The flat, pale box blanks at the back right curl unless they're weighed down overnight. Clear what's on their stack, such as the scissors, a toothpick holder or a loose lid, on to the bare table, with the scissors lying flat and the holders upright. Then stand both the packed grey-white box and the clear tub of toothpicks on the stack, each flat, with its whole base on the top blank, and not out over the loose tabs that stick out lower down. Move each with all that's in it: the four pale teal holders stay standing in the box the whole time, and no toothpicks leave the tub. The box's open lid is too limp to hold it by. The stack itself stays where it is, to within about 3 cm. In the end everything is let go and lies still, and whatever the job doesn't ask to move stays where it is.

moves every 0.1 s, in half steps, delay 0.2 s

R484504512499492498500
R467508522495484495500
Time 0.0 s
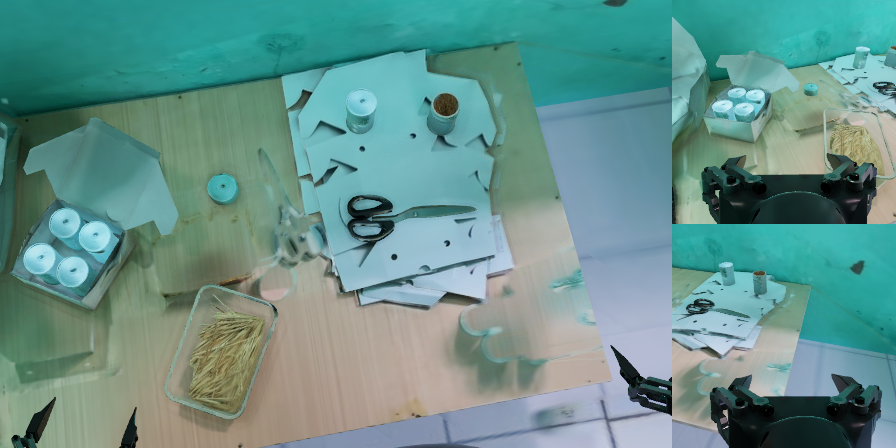C573 R589753297470564571591495542097e603716153 L426750277510559580599505484097e461719136

R449512534494476492490e598502560
R441514540494470490490e614498577
R450514530494474492493
R452512532494476492492
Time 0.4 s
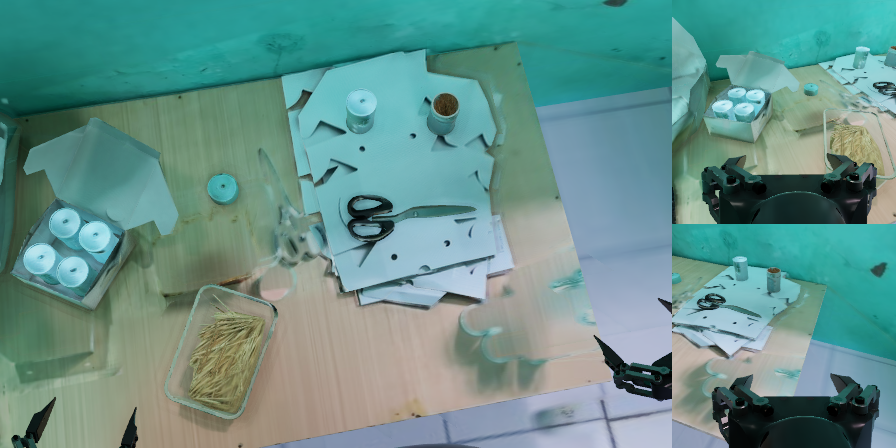C573 R583754302465567565585493552092e614716160 L426750277510559580599505484097e461719136

R444516537492472490493
R452512532494474490495e622442600
R455520527493474488492
R447520533492472490494
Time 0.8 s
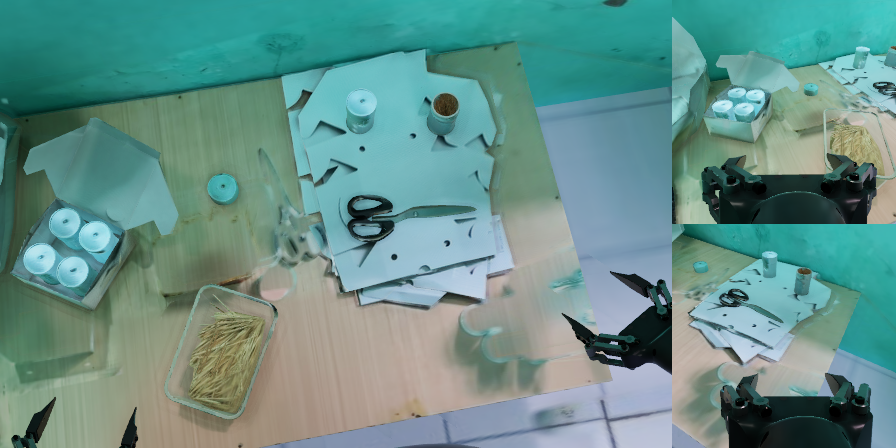C573 R571757309458572555573491568081e636713181 L426750277510559580599505484097e461719136

R457518528492474490495e578434625
R459520528493476488493e562434629
R449520534493472488493
R460518526492476490495
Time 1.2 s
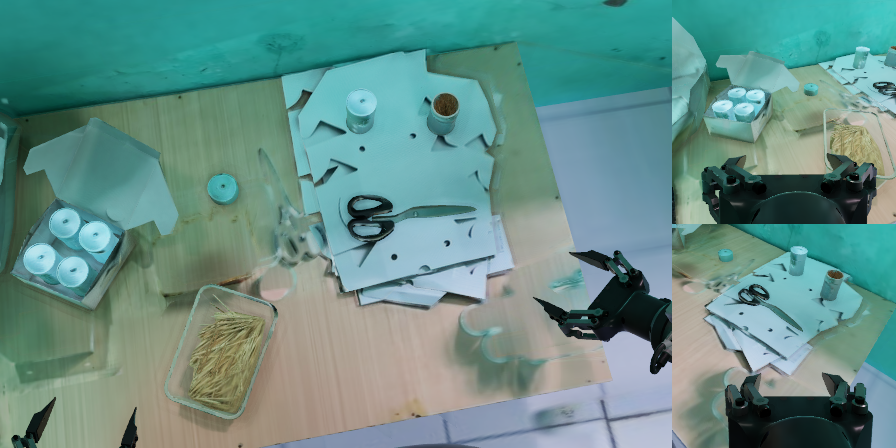C573 R563759314454576546562490578074e651703202 L426750277510559580599505484097e461719136

R462524525491476489492e511464613
R451526528491472489494e499468626
R465526523492478490500
R459532520491478489493
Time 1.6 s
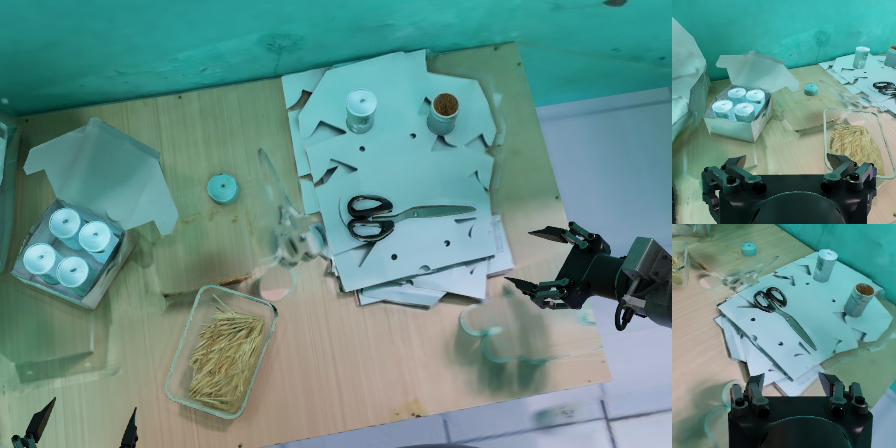C573 R553760321451580535546489588066e655696226 L426750277510559580599505484097e461719136

R448530529491474489493
R458526526492478492495
R454530523490476491492
R448522531491474489494e445512595
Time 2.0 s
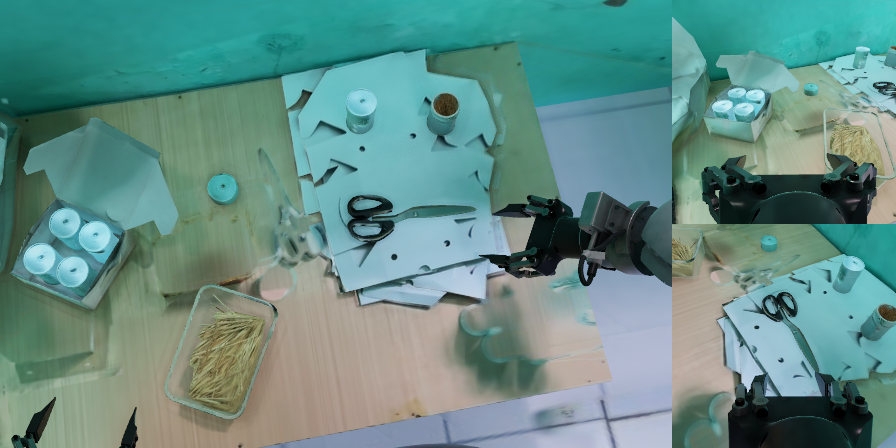C573 R545763327452585524530490595058e651693247 L426750277510559580599505484097e461719136

R451514534494478492500
R456518525493480494493
R462516525493482494493
R462510527495484495495
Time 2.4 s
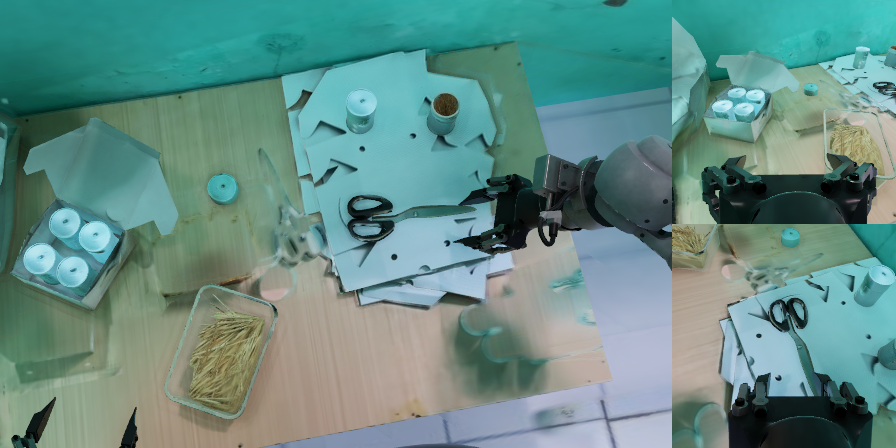C573 R537766332455589511513494599051e642695263 L426750277510559580599505484097e461719136

R469510521497486495500
R477508515499490498500
R482506512499492498500e479484530
R487506509497494497500e482480528
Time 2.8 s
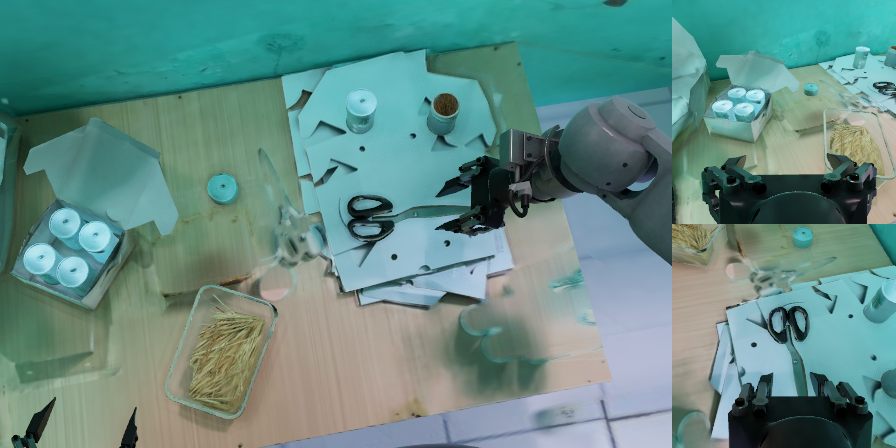C573 R531768336457590504502497600045e634695273 L426750277510559580599505484097e461719136

R489506509499494498500
R490508506499494498500
R490506506499496498500
R488504507499496498500
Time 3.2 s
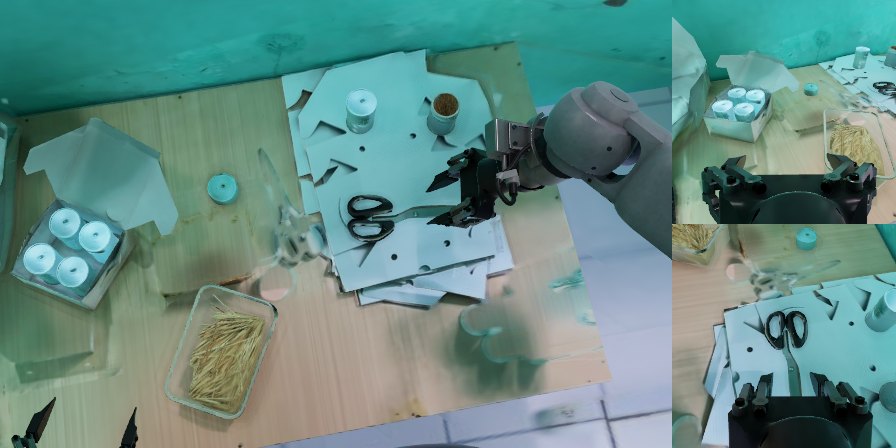C573 R529768338458591501497498600045e630693278 L426750277510559580599505484097e461719136

R490504508499494498500
R492502506
R497502503e496488507
Re501488504
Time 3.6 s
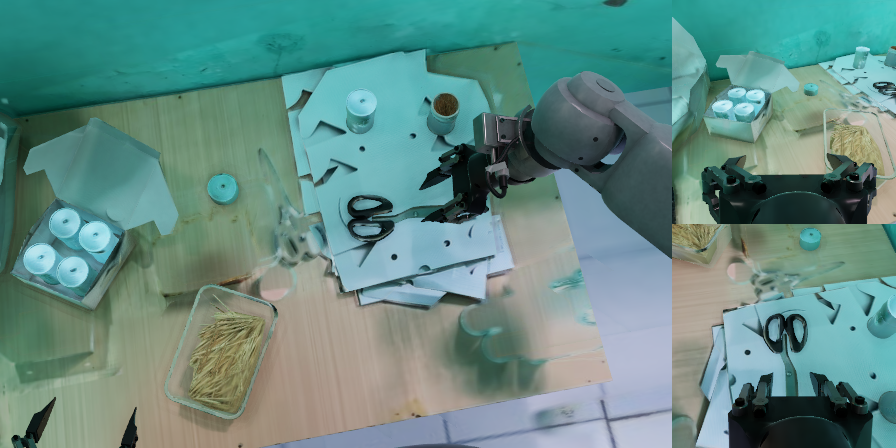C573 R527769339459591499494498600045e627692281 L426750277510559580599505484097e461719136

hold
hold
hold
hold
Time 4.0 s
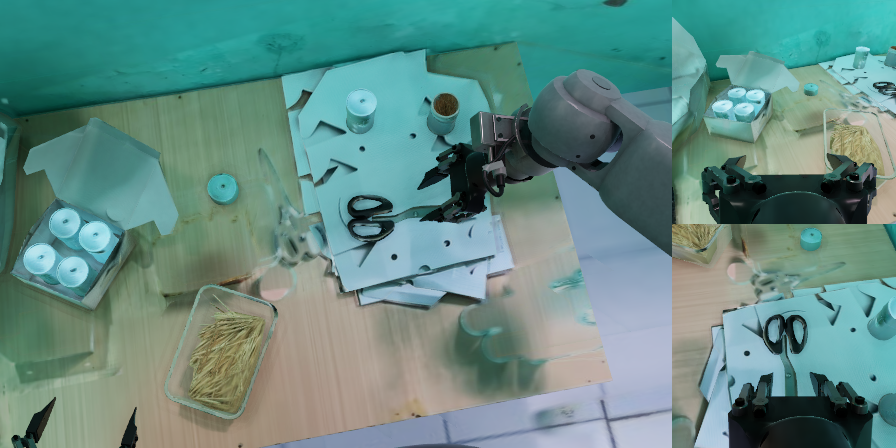C573 R526769339460592499494499600045e627691282 L426750277510559580599505484097e461719136

R500506500
R501510498
R499514496
R499510496
R499510498498502499500
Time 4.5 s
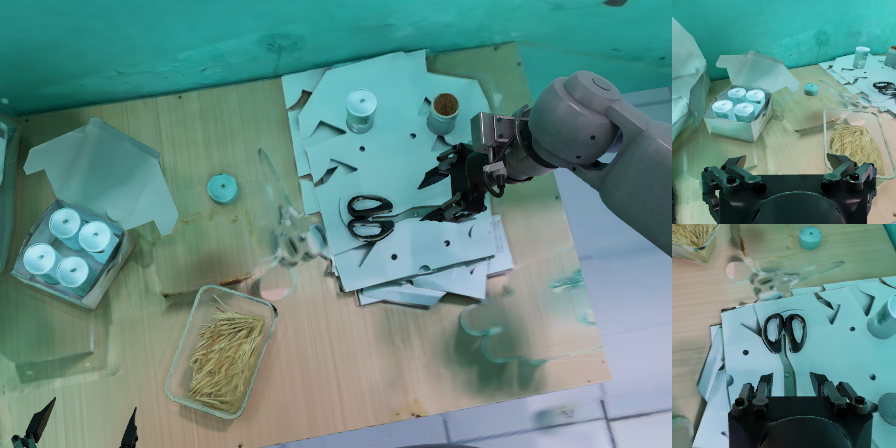C573 R526770339460591499494498600045e627691282 L426750277510559580599505484097e461719136

R497512497
R497516497e499492504
R497510497e501488504
R501510498
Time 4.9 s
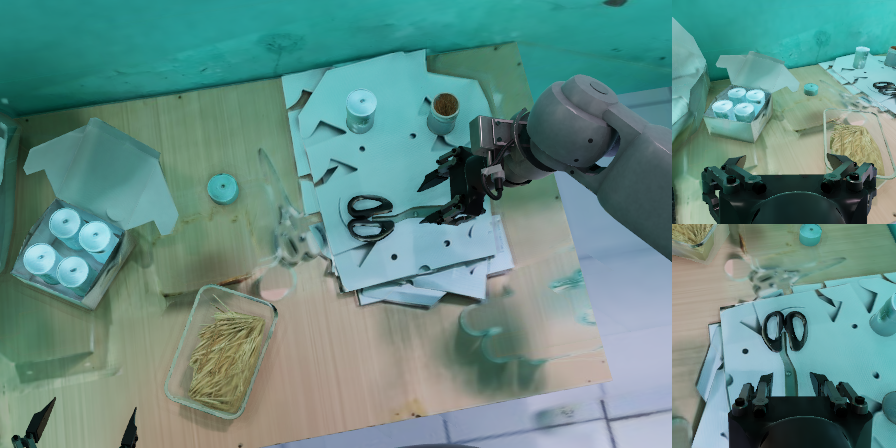C573 R526772339460591499495499600045e627692282 L426750277510559580599505484097e461719136

R499512498
R499514498
R499512496
R499510498
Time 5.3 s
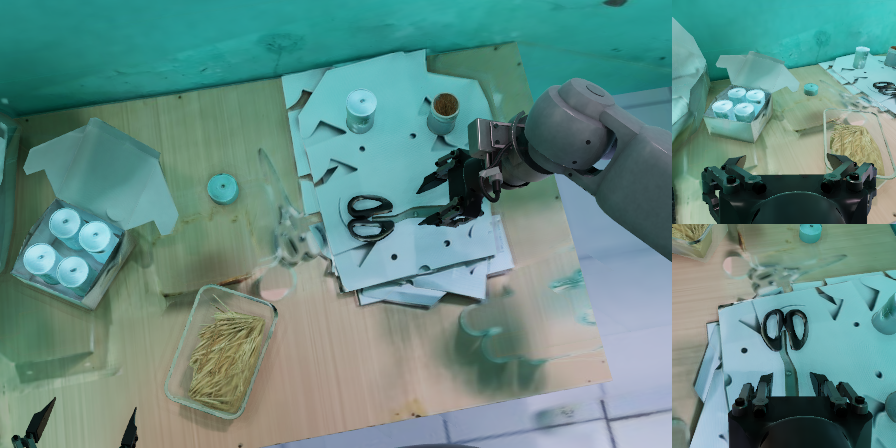C573 R526774339460592499495499600045e626691282 L426750277510559580599505484097e461719136

R498512499
R499516498e499490504
R499512498e501486504
R501510498
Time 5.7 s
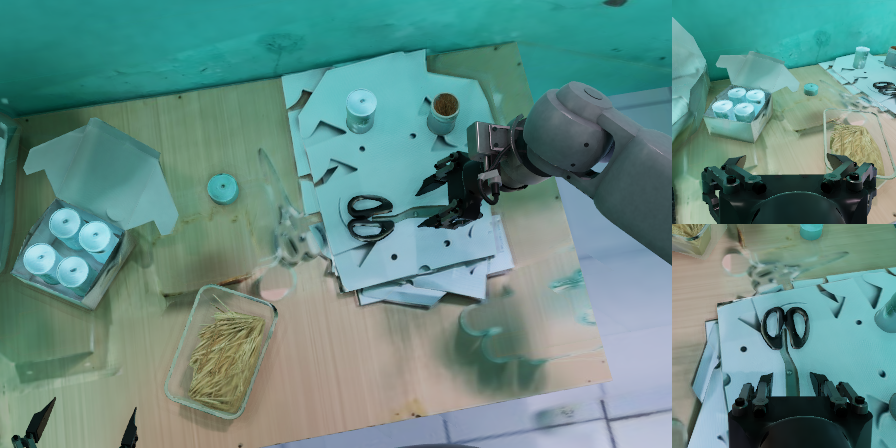C573 R526776339459591499495499600045e626691282 L426750277510559580599505484097e461719136

R501512498
R499514498
R500500500
hold
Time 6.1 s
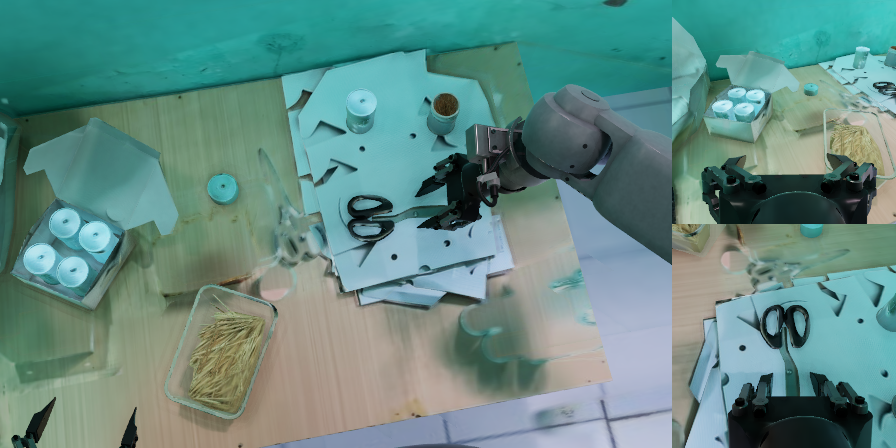C573 R526777339459591499495499600045e626690283 L426750277510559580599505484097e461719136

hold
hold
R500502500500500500460
R500502500500500500460
R500502500500500500466
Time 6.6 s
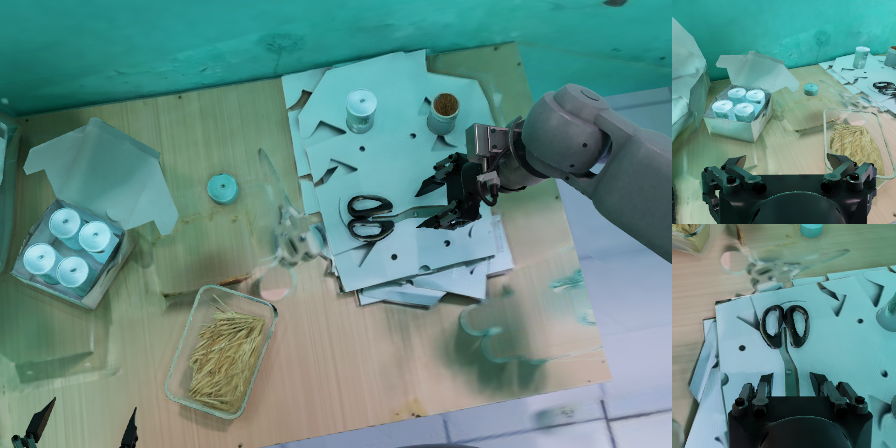C573 R526777339460591499495499600034e626690283 L426750277510559580599505484097e461719136

R498500499500500500480
R498500499500500500480
R498500499500500500480
R500486500
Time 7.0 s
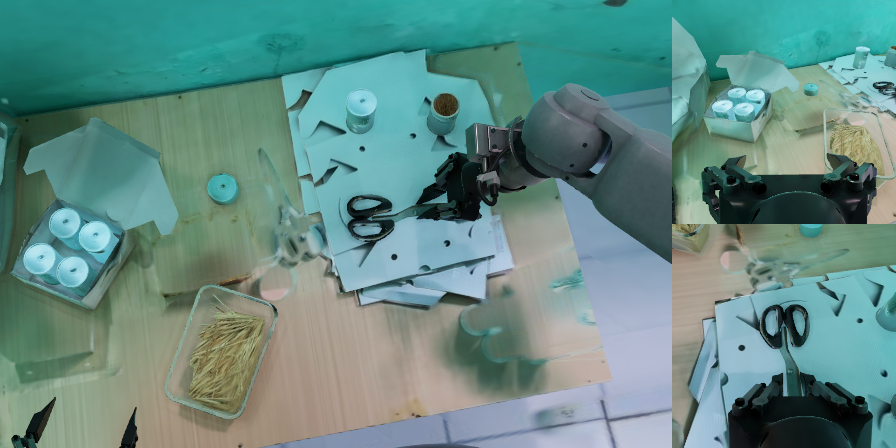C573 R526777339460591499495499600020e626690283 L426750277510559580599505484097e461719136

R500472500
R499462502
R499460502
R499472502
R499486502
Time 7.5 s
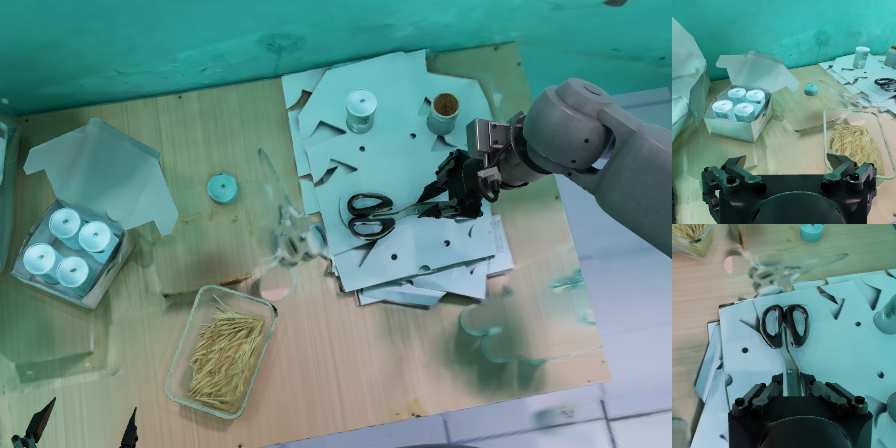C573 R526772339460592498495499600020e626688283 L426750277510559580599505484097e461719136

R499496502
R498496501
R498496501
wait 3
R504498472500494500490
R508496446500486500490
R513498429500482500490
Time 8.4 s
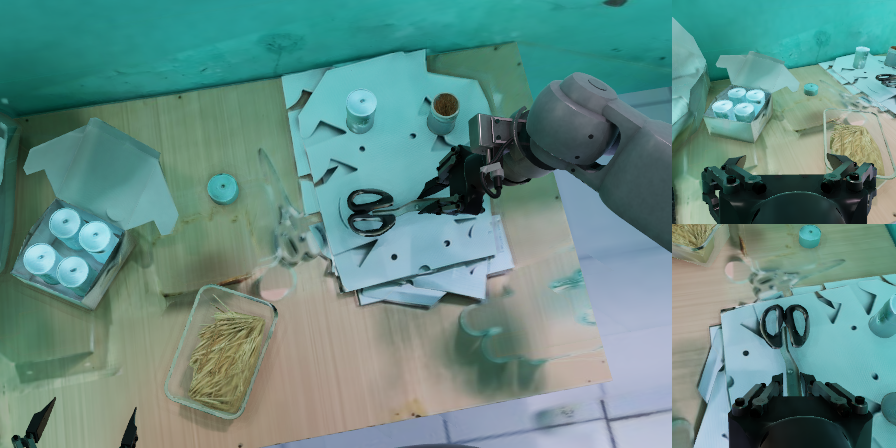C573 R526770338460591498494499600020e628687282 L426750277510559580599505484097e461719136

R514502425500484500490
R515502421500484500490
R511504445500488500490
R511504445500488500490
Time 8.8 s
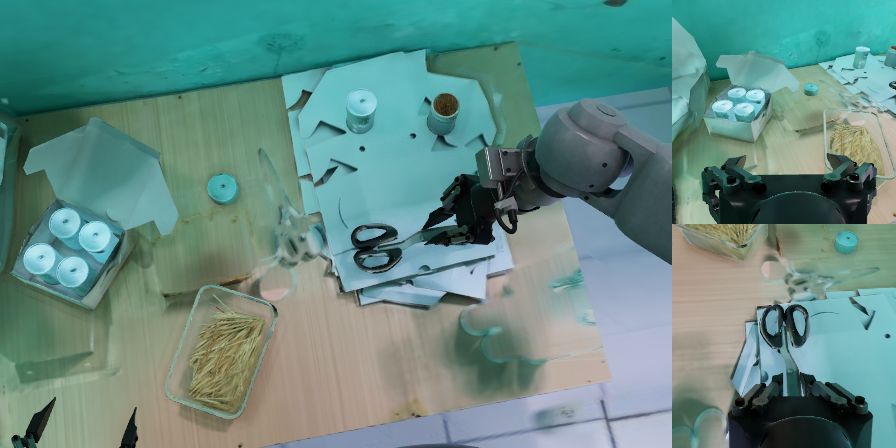C573 R528769325459591495484499599020e633686278 L426750277510559580599505484097e461719136

R512504435501486498490
R515504421501486498490
R511502445500490500490
R511506445498488499490
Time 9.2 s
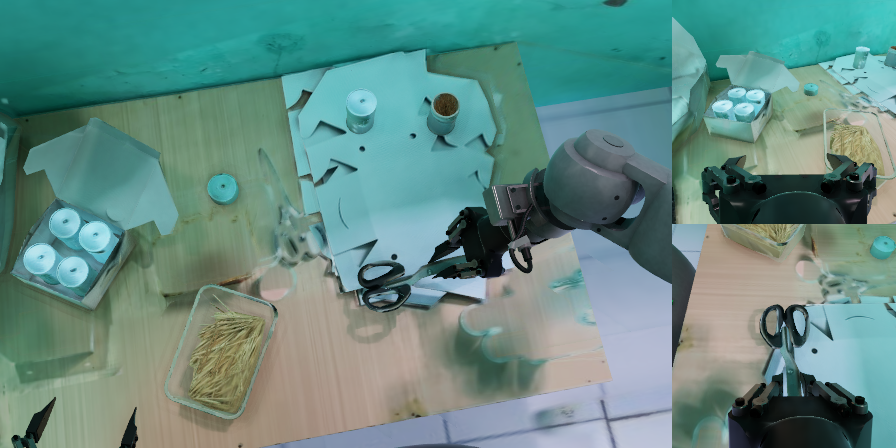C573 R530769313460591491475498597020e637684274 L426750277510559580599505484097e461719136

R511508437500486500490
R512510425500484500490
R511508445498488499490
R509520461498492499490
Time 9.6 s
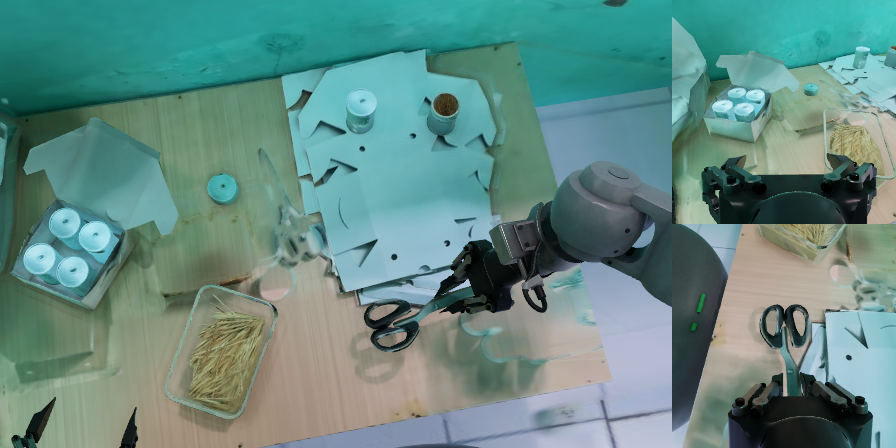C573 R533769302461591488466498594020e641683270 L426750277510559580599505484097e461719136

R506530471500494500490
R507534469
R504528476501496498490
R504518485
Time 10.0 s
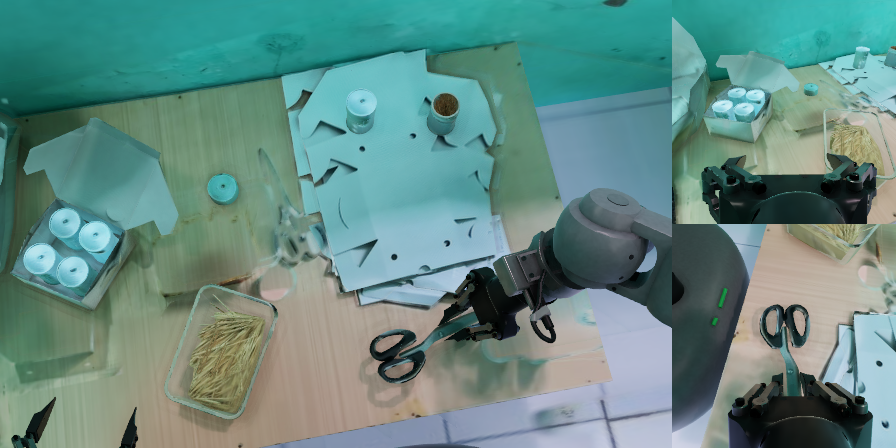C573 R534774294462591485461499592020e643684267 L426750277510559580599505484097e461719136

R502516492
R501518496
R501520496
R501518498
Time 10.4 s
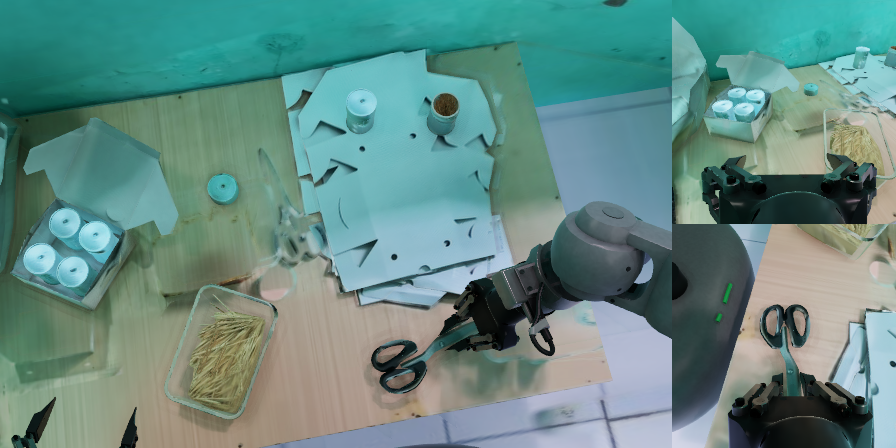C573 R535776292463592485460498592020e643684267 L426750277510559580599505484097e461719136

R501518498
R501518498
R501518498
R501512498
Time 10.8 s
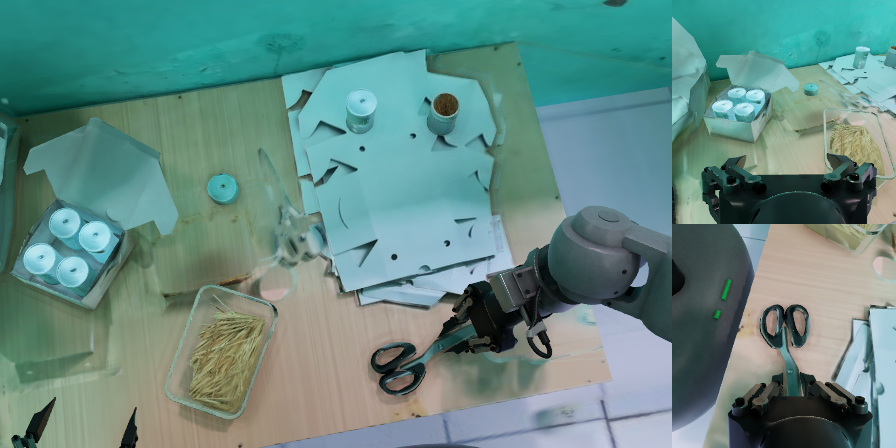C573 R535779292463592485460499592020e643685267 L426750277510559580599505484097e461719136

R502508499500498500518
R502504499500498500518
R502504499500500500516
R501504498500500500505
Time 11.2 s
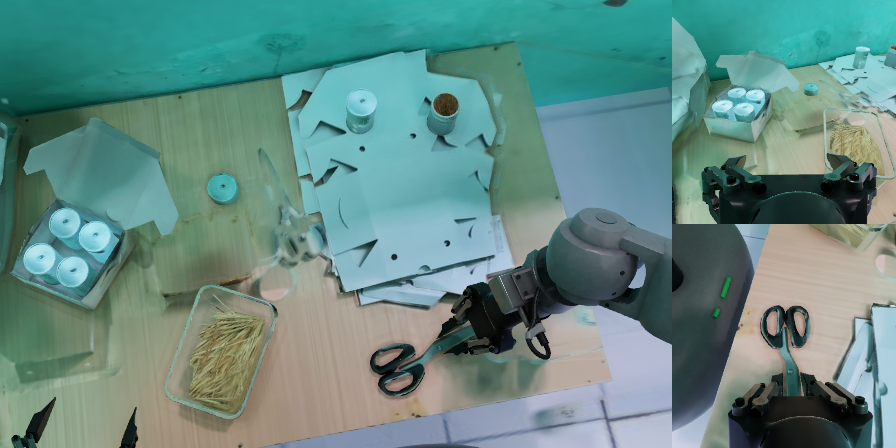C573 R534780292462591485460498591032e642686267 L426750277510559580599505484097e461719136

R502504499
R502504499
hold
hold
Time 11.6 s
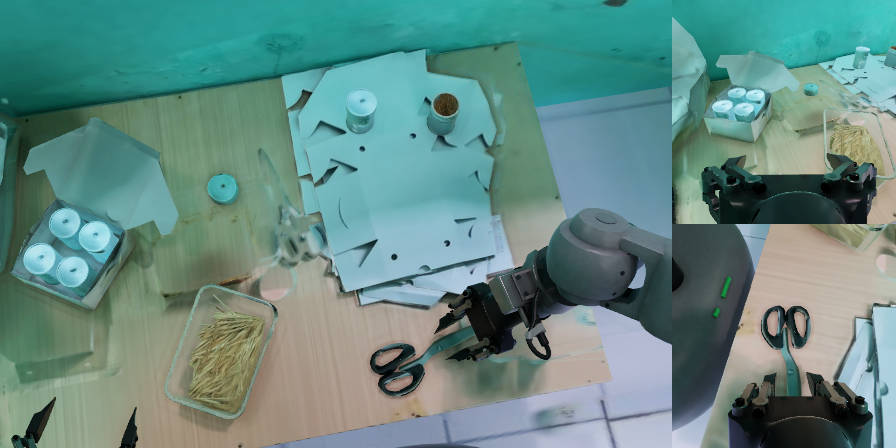C573 R535781291462591485459498591037e643685267 L426750277510559580599505484097e461719136

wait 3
R506476502
R511454505500502500500
R502438540501514504505
R492438568500526508505
R486456583502526507508
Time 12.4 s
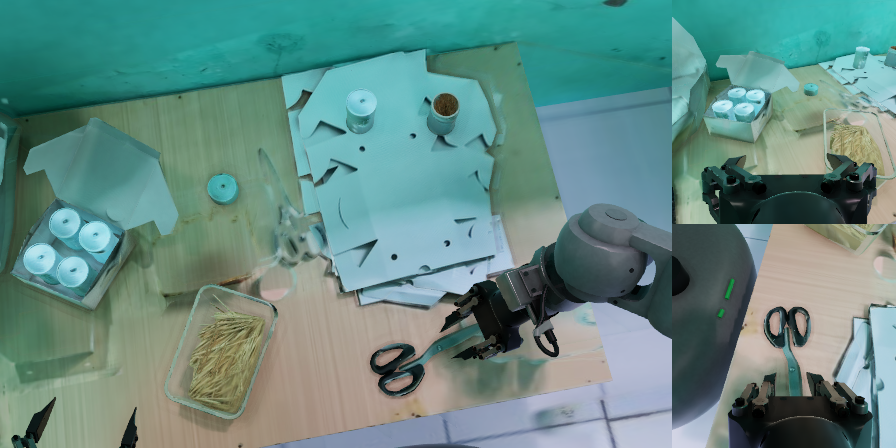C573 R536774293461591485463499593038e644684266 L426750277510559580599505484097e461719136

R482476580503522505506
R477484575500518506500
R477484575500518506505
R479482577500520506500
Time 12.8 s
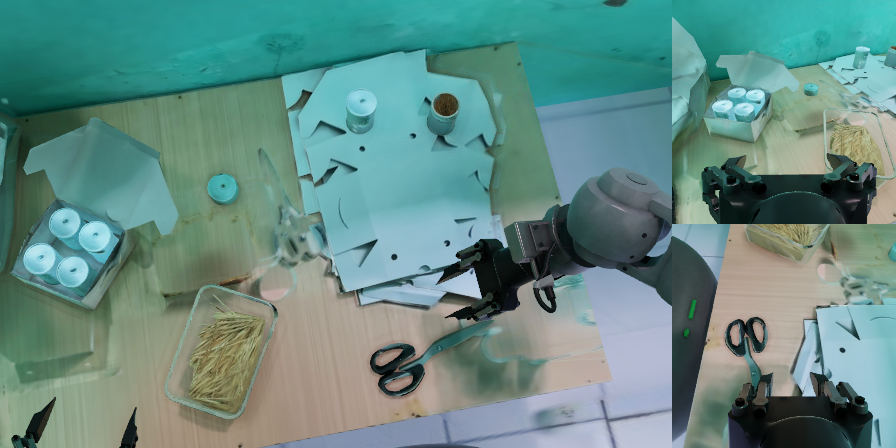C573 R532769307456589492477497597046e643683267 L426750277510559580599505484097e461719136

R475482576500518506500
R477482577501518504505
R475482576501520504505
R475480576500520506500
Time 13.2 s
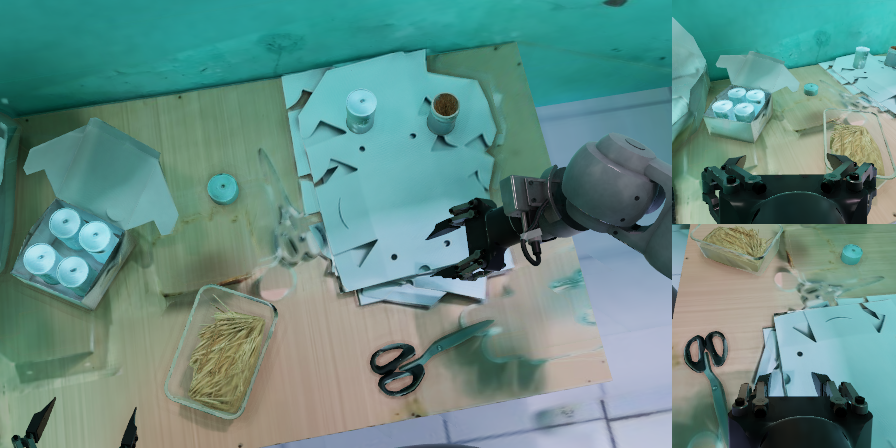C573 R528766321452588498490497599050e639686272 L426750277510559580599505484097e461719136

R476482574500518506506
R477484575500518506505
R476482574500518506500
R477482575500518506505
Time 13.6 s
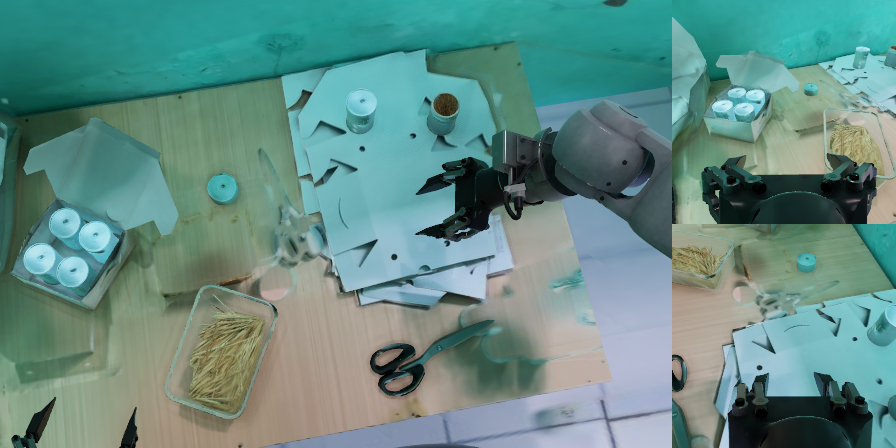C573 R523763338449586505505497600058e633688277 L426750277510559580599505484097e461719136

R476480574500518506500
R476480574500520506500
R476480572502518507505
R479484563500516506500
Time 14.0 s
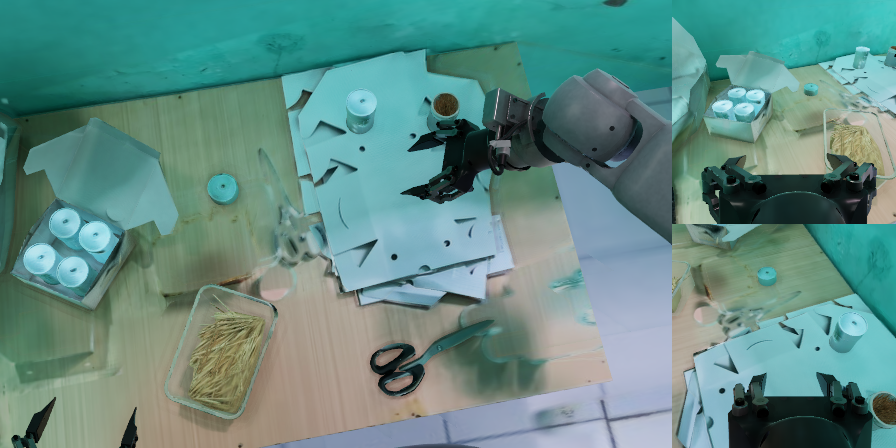C573 R519761353447584513519497598062e628690281 L426750277510559580599505484097e461719136

R481486553499514504500e475488524
R484488543501510504500e480482521
R490492528501506502500
R495500519498506501500
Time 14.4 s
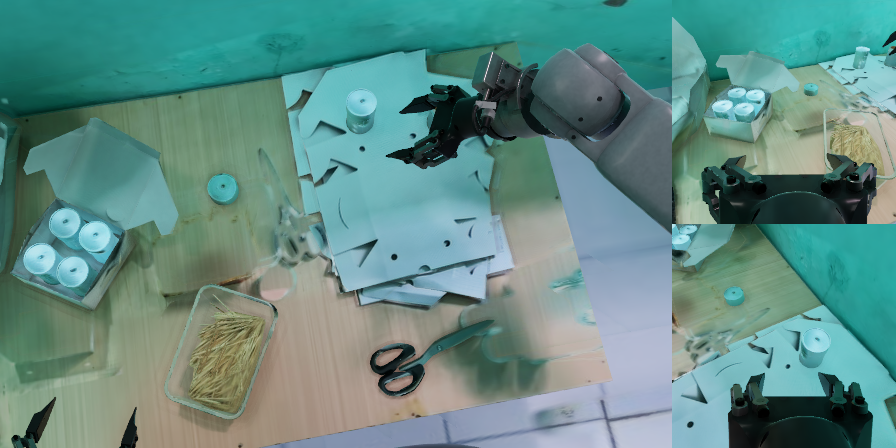C573 R515758363446582518528497596066e623690285 L426750277510559580599505484097e461719136

R490496520499506502500
R490492520e490480514
R492490514499504502500e492474512
R498498514
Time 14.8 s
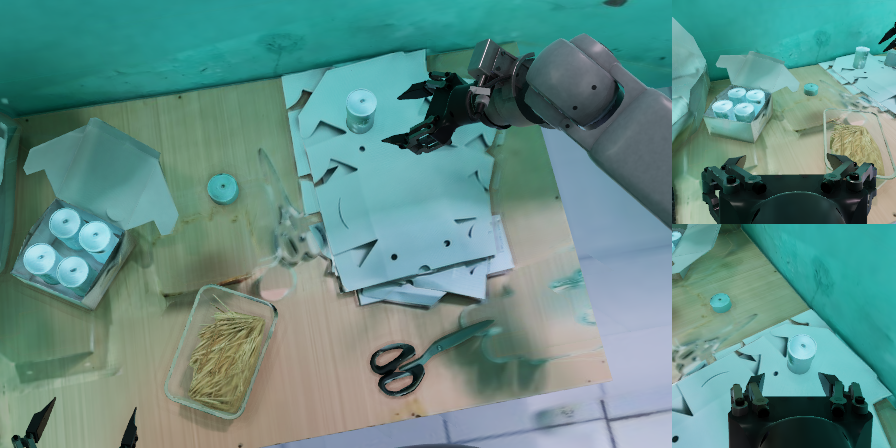C573 R514757368445581520532498595066e621689287 L426750277510559580599505484097e461719136

R495502509
R493496511500502500500
R492492512501504502500
R494494507e498480508
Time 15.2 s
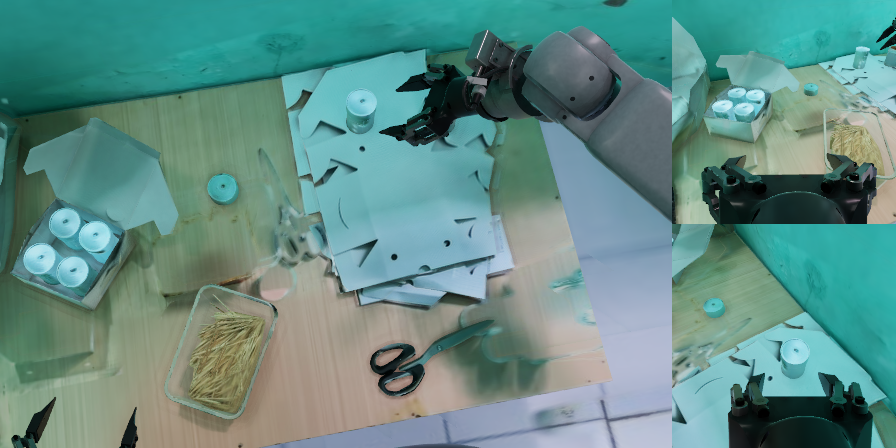C573 R514757371446581521534498594066e620686289 L426750277510559580599505484097e461719136

R495496503e498478508
hold
hold
hold
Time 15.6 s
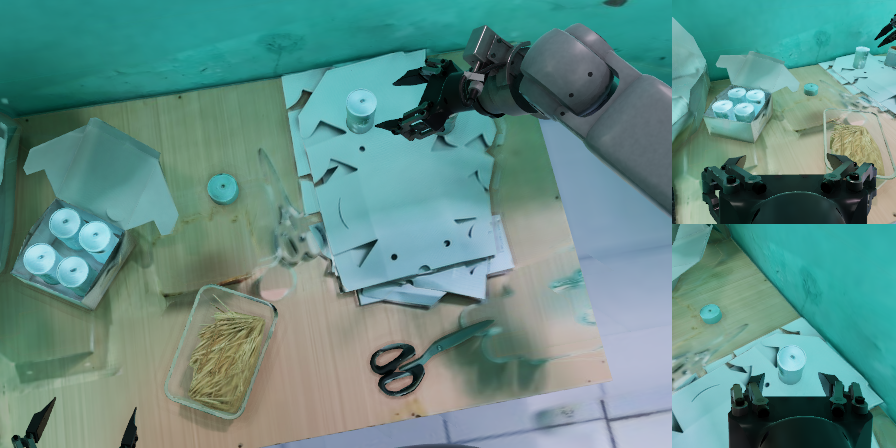C573 R513756372445581522535498594066e619684290 L426750277510559580599505484097e461719136

hold
R483518508
R471536515
R459552514
R461552514e450508524
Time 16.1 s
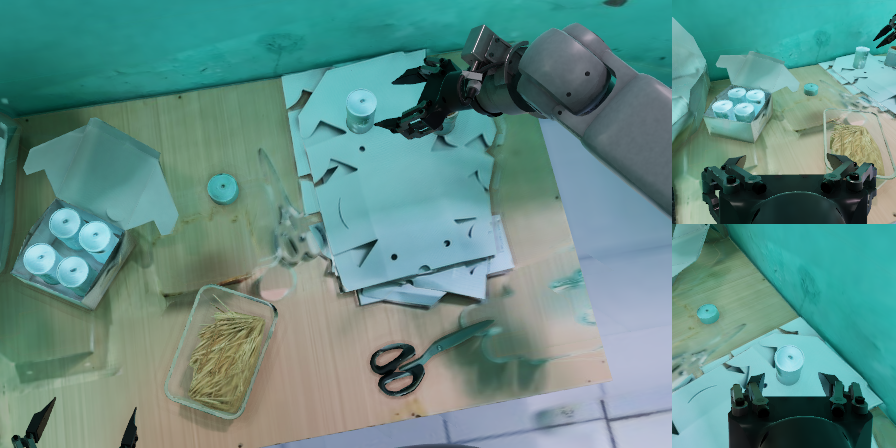C573 R511758374445580523535498594066e617685290 L426750277510559580599505484097e461719136

R472536511e464498519
R483526508499498498495
R483522508501500498495
R486514505500500500463
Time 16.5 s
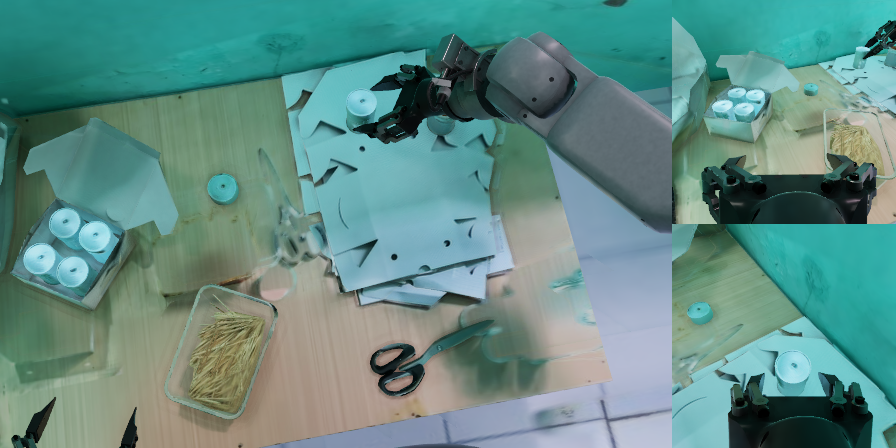C573 R505767376445581522535498594066e610687294 L426750277510559580599505484097e461719136

R492506498500500500465
R500500500500500500476
R501500498500500500489
R501500498498500499489
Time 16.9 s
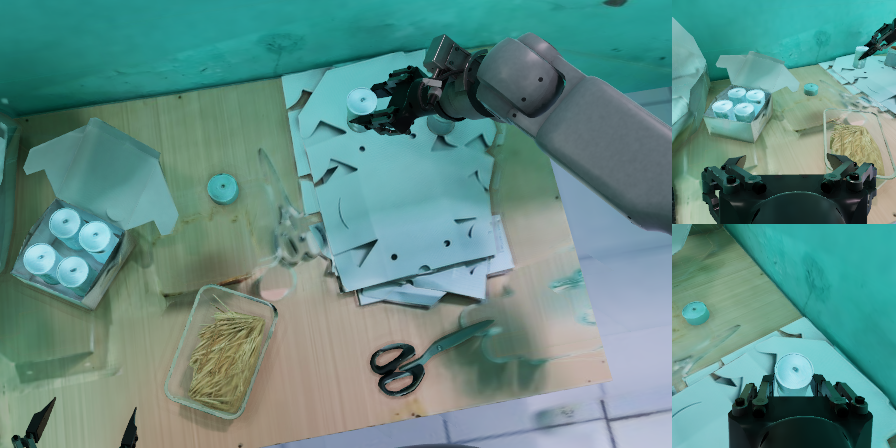C573 R503769377445581522535498594040e607687295 L426750277510559580599505484097e461719136

R501500498498500499489
R500486500
R498472499
R498462499
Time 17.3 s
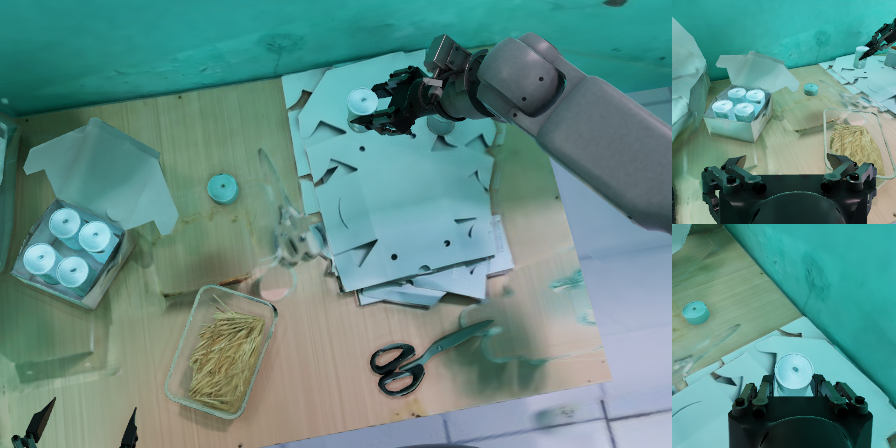C573 R503769377446581522535498594040e608687295 L426750277510559580599505484097e461719136

R498460501e509466505
R499474502e505472505
R502492501
R503504497
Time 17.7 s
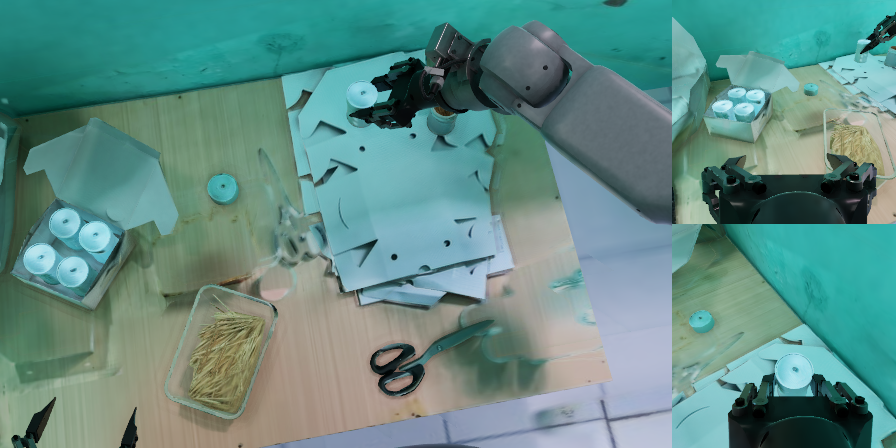C573 R503762377445581522535499594040e608683295 L426750277510559580599505484097e461719136

hold
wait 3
R519494484
R539488469
R558484464
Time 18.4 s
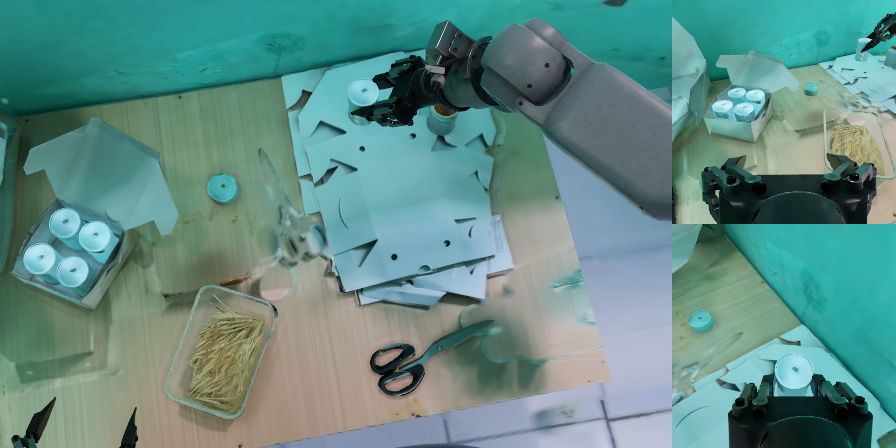C573 R504762376446581522535498594040e610682295 L426750277510559580599505484097e461719136

R562480461
R562480461e566468464
R540486476e541468480
R544494477
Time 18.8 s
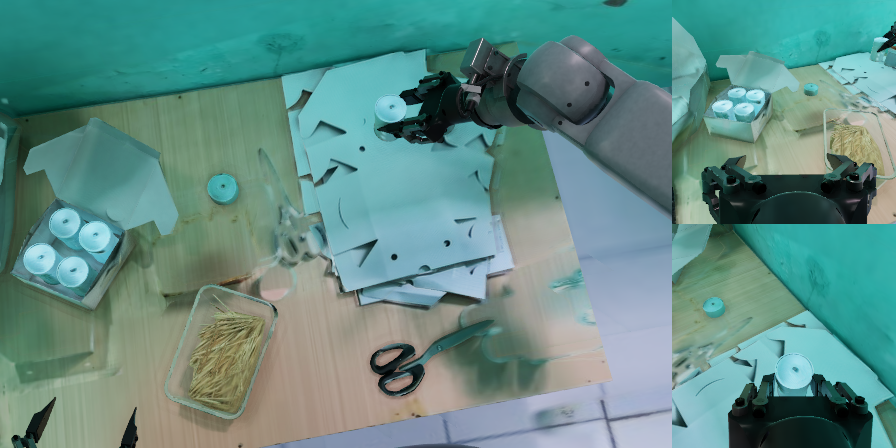C573 R514759369445581521535499594040e621680290 L426750277510559580599505484097e461719136

R553496467
R570492465
R547492480
R547496482
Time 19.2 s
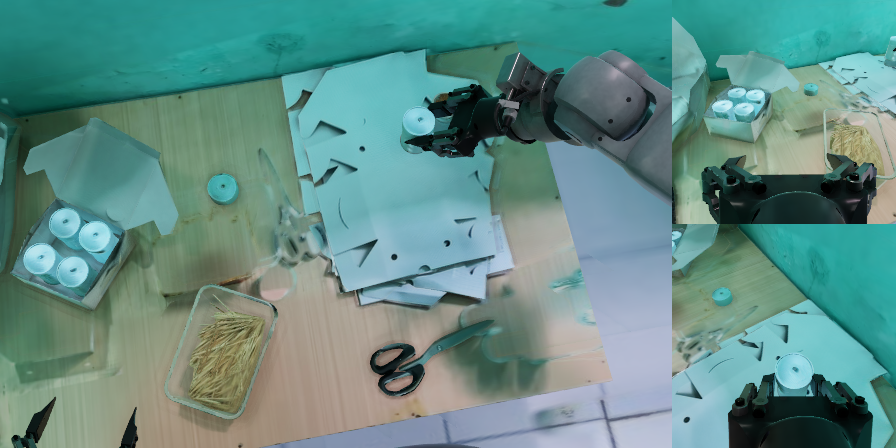C573 R523757363445581521535499594040e629675284 L426750277510559580599505484097e461719136

R554498475e536478466
R573502474e543476458
R550504483
R550506485
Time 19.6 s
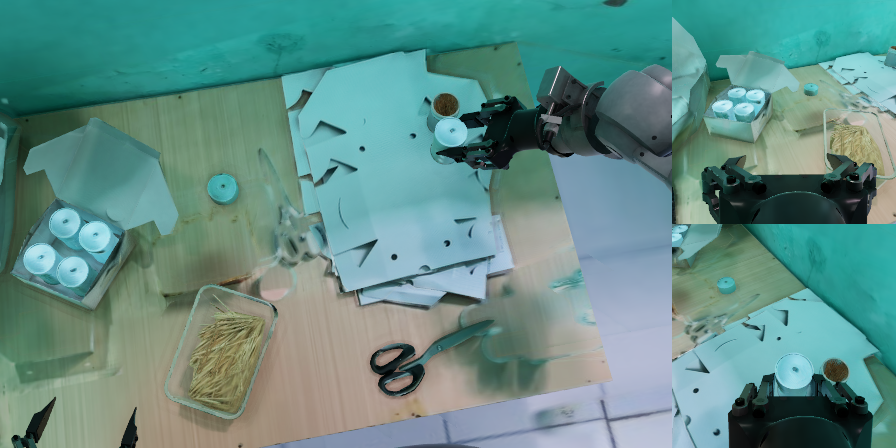C573 R534756359445581522535498594040e637672277 L426750277510559580599505484097e461719136

R556504484
R577510484
R550506491
R548512492
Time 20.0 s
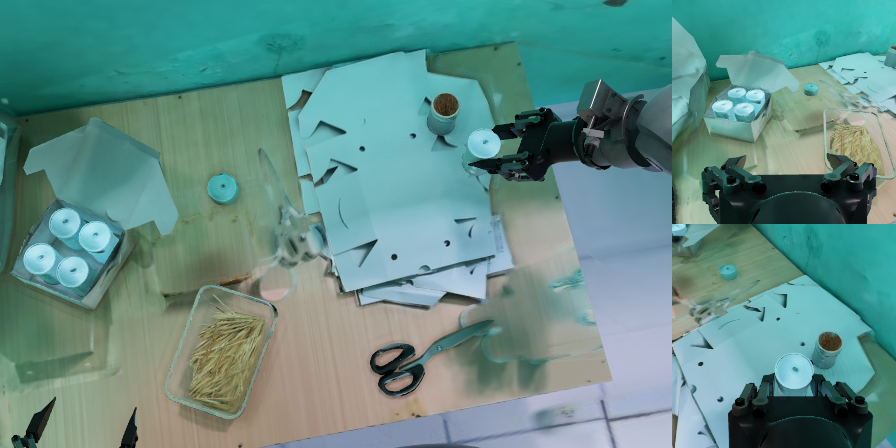C573 R547758355445581522535499594040e643670271 L426750277510559580599505484097e461719136

R555520490
R571528490
R547520494
R528524497
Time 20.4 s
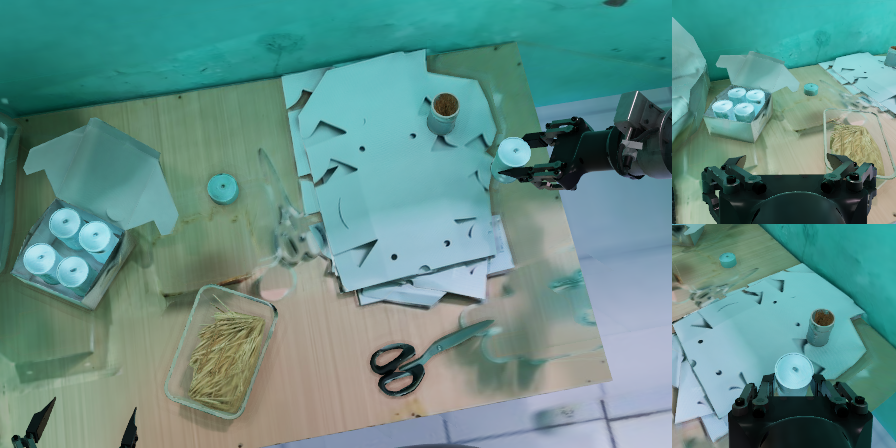C573 R555760353445581522534498594040e646670266 L426750277510559580599505484097e461719136

R517530498
R519536497
R515528498
R508516500
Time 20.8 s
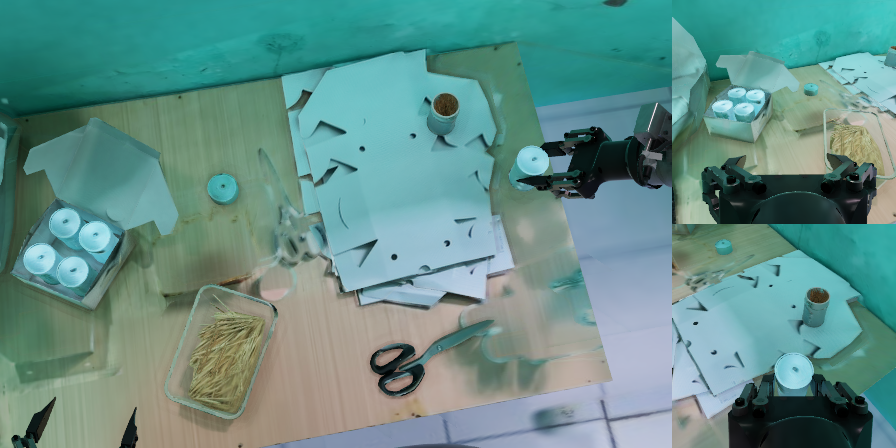C573 R561765352445581522535499594040e648671264 L426750277510559580599505484097e461719136

R504514501
R501516502
R500518500
R502516501
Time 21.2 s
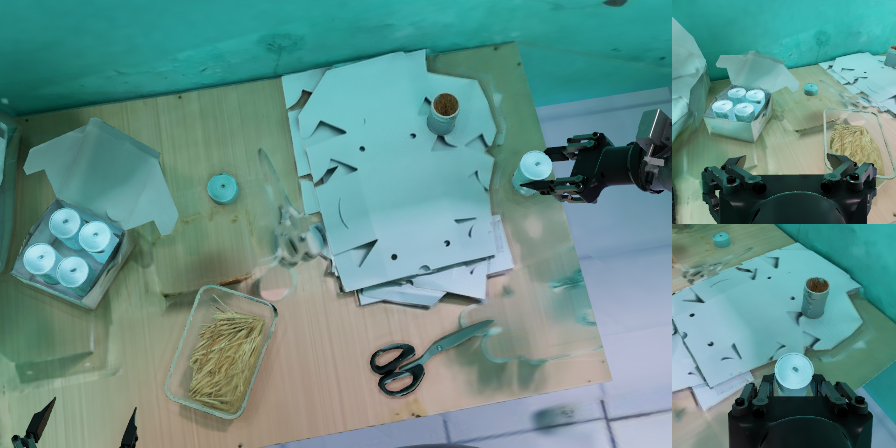C573 R562769352445581522535499594040e647672264 L426750277510559580599505484097e461719136

R499514502
R501514502
R499514502e498514499
R500508500502500501520e501512498
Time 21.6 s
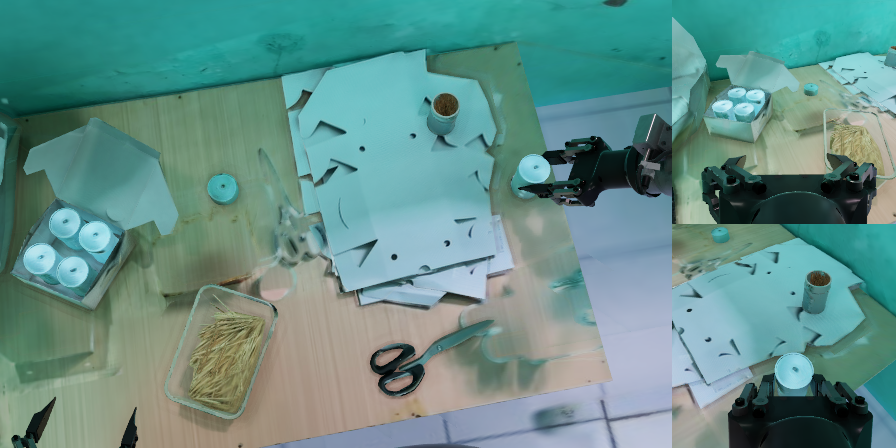C573 R562772352445581522535499594040e647673265 L426750277510559580599505484097e461719136

R499498504502500501520
R501500502500500500516
R500500500500500500505
hold
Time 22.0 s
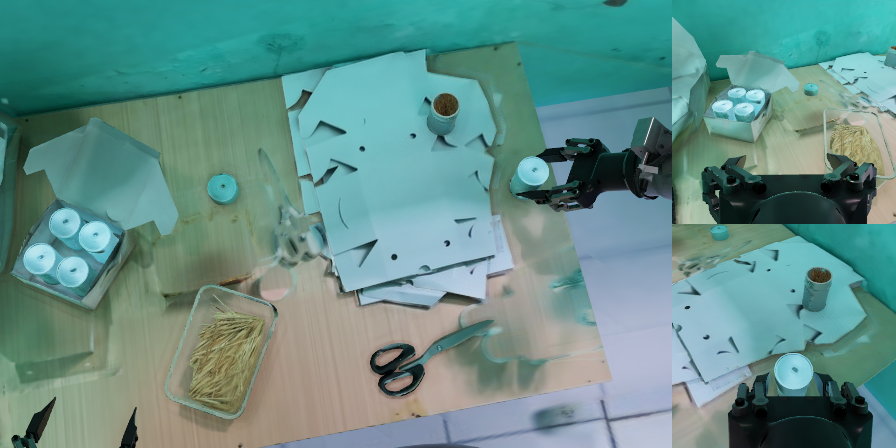C573 R562773352445581522535498594056e647674265 L426750277510559580599505484097e461719136

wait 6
R509476498
R516450494
R521422499501506498500
R516408502500512500500
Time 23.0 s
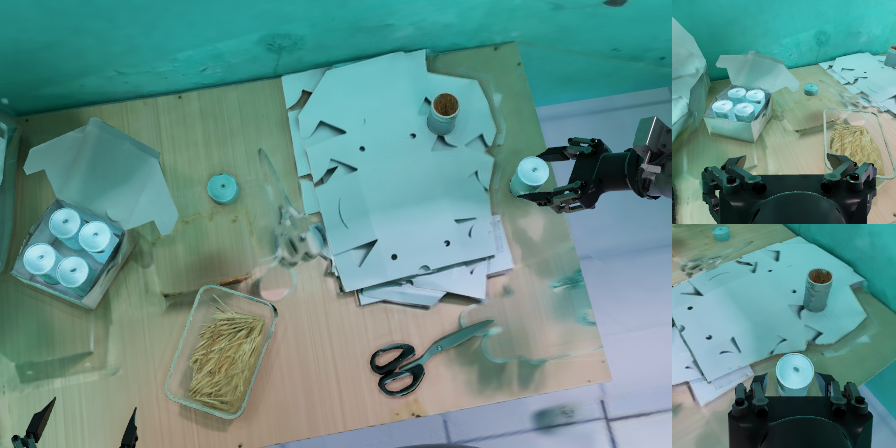C573 R563770351445581522535499594059e648673264 L426750277510559580599505484097e461719136

R480434519501514502506
R453472537502514501506
R433492540500512500500
R449492526499508502500e482514528
